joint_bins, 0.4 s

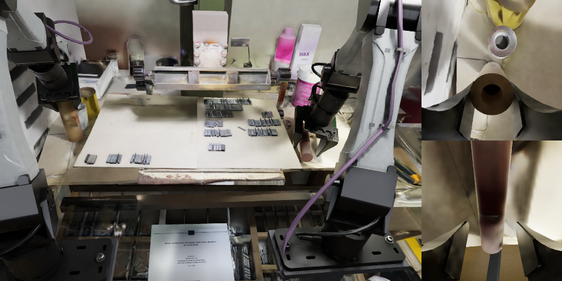R joints -20 127 70 -19 -9 -3, 369 -338 20, 27 7 -96, -26 -95 -15, 65. L joints 11 115 65 1 1 1, 462 320 112, 65 11 -75, 18 -98 1, 43. Camera -252 25 544, 78 -11 -61, -10 -99 5

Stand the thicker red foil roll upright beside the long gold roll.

128 129 128 130 130 129 0 128 128 128 129 128 128 247
